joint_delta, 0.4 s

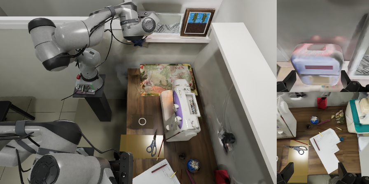R joints -5 -64 -8 -161 -2 126 -9, 347 -367 407, 49 1 -87, -2 -100 -2, 88. L joints 69 -45 -55 -144 14 128 -81, 397 520 377, -5 75 -66, 100 5 -3, 88. Camera 376 -380 1064, -1 50 -86, 100 1 0

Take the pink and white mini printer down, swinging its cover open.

L502504499505501498497500
